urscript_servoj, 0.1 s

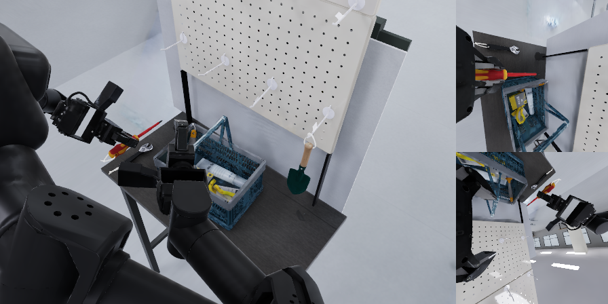R joints -50 -64 91 -143 21 30 -6, 369 -9 381, 61 77 -18, 28 0 96, 106. L joints 12 58 -18 -129 90 35 48, 368 227 200, 59 -14 -80, -4 -99 15, 24. Camera 3 -508 1013, 49 45 -75, 67 -74 0
servoj([-0.8655, -1.1098, 1.5818, -2.4914, 0.3673, 0.5181, -0.0961]) # right
rq_move(2) # right
servoj([0.2011, 1.0099, -0.3075, -2.2532, 1.5638, 0.6149, 0.8390]) # left
rq_move(197) # left

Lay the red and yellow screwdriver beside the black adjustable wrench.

servoj([-0.8511, -1.0948, 1.5777, -2.5204, 0.3484, 0.5789, -0.0906]) # right
rq_move(1) # right
servoj([0.1832, 0.9763, -0.3501, -2.2001, 1.4966, 0.6189, 0.8259]) # left
rq_move(255) # left
